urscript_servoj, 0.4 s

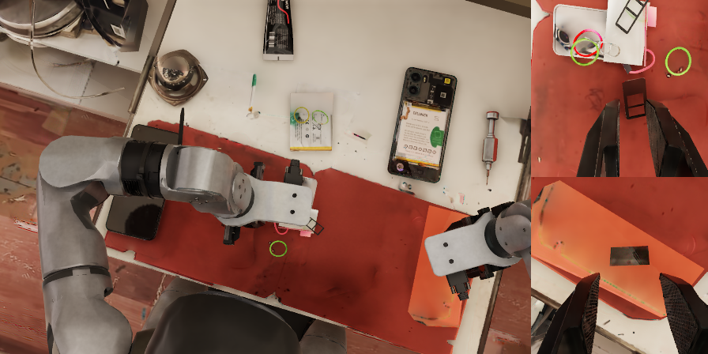R joints -75 -78 85 20 19 -32 73, 241 -231 52, -17 23 -96, 83 55 -2, 41. L joints -80 44 -62 -21 -85 84 3, 215 30 43, 4 -26 -96, -98 -19 1, 17. Camera 101 -11 932, 18 6 -98, 30 -95 0
servoj([-1.3046, -1.3692, 1.4911, 0.3530, 0.3258, -0.5556, 1.2757]) # right
rq_move(128) # right
servoj([-1.3951, 0.7758, -1.0797, -0.3736, -1.4836, 1.4585, 0.0560]) # left
rq_move(203) # left

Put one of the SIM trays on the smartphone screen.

rq_move(124) # right
servoj([-1.4064, 0.7882, -1.0891, -0.3850, -1.5360, 1.4430, 0.1036]) # left
rq_move(230) # left
